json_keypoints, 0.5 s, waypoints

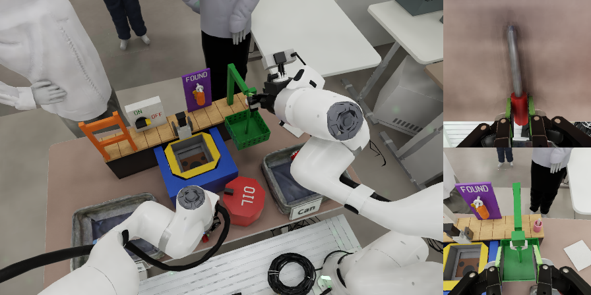R 515 -207 407, 79 9 -61, 11 -99 -1, 42. L 268 47 17, -6 -1 -100, 11 -99 0, 20. Camera 53 45 988, 48 -15 -86, -29 -96 0
{"right": {"points": [420.5, -217.6, 480.5, 511.5, -176.0, 407.3, 518.2, -237.9, 406.8]}, "left": {"points": [274.8, 48.7, 136.6, 270.1, 27.4, 16.9, 265.7, 67.6, 16.8]}}

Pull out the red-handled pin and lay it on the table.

{"right": {"points": [420.6, -217.6, 480.5, 511.5, -176.2, 407.2, 518.2, -237.7, 406.8]}, "left": {"points": [273.6, 48.9, 138.6, 269.8, 20.1, 18.9, 263.7, 75.3, 18.7]}}
